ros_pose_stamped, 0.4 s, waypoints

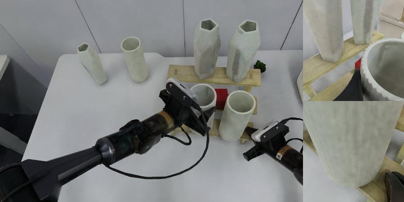R 344 -190 65, 71 51 -49, 60 -80 2, 0. L 346 -25 263, 66 -64 -41, -70 -72 0, 74. Camera 5 -2 862, 49 17 -86, 8 -99 -14
right_pose: {position: {x: 0.3442, y: -0.1905, z: 0.0654}, orientation: {x: -0.817, y: -0.276, z: -0.483, w: 0.151}}
right_gripper: {position: 0.0000}
left_pose: {position: {x: 0.3460, y: -0.0253, z: 0.2631}, orientation: {x: 0.777, y: -0.316, z: 0.504, w: 0.204}}
left_gripper: {position: 0.0742}

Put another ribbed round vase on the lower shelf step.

right_pose: {position: {x: 0.3309, y: -0.1992, z: 0.0401}, orientation: {x: -0.845, y: -0.273, z: -0.438, w: 0.143}}
left_pose: {position: {x: 0.3504, y: -0.0370, z: 0.2521}, orientation: {x: 0.779, y: -0.321, z: 0.498, w: 0.205}}
left_gripper: {position: 0.0329}
